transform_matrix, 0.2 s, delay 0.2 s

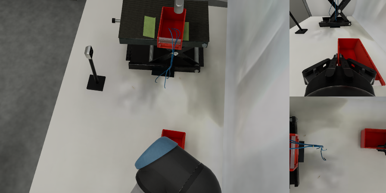R 496 -23 70, 81 0 -59, 0 -100 0, 6. Camera 146 -7 1312, 43 6 -90, 14 -99 0
matrix: 0.592 0.002 0.806 0.496 0.003 -1.000 0.000 -0.023 0.806 0.002 -0.592 0.070; gripper: 0.006

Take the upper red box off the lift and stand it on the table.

matrix: 0.590 0.003 0.807 0.497 0.006 -1.000 0.000 -0.023 0.807 0.005 -0.590 0.066; gripper: 0.000
